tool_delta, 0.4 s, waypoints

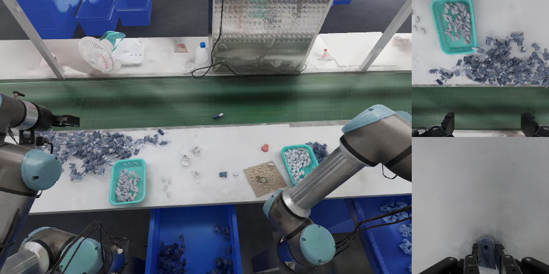R 795 1030 558, 0 100 -1, 5 -1 -100, 25. L -467 618 450, -1 88 48, -100 1 -4, 88. Camera 1047, 1 84 55, 100 -1 0

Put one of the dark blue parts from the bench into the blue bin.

R498500403500500500475
